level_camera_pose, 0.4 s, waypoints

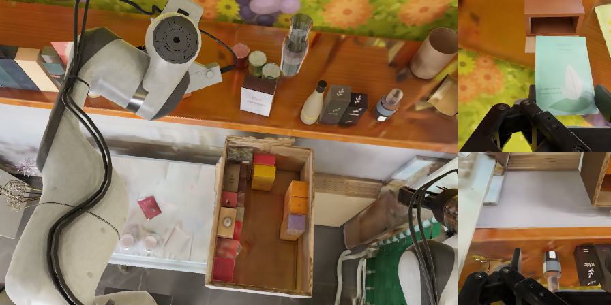R 427 816 231, 5 87 49, -99 -1 13, 88. L -154 738 559, -23 79 57, -93 0 -36, 65. Camera 1350, 0 93 37, 100 0 0
R607704308505587549401499513088 L461684390477579557407500464065

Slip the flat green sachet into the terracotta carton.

L459682395475576559408500461025
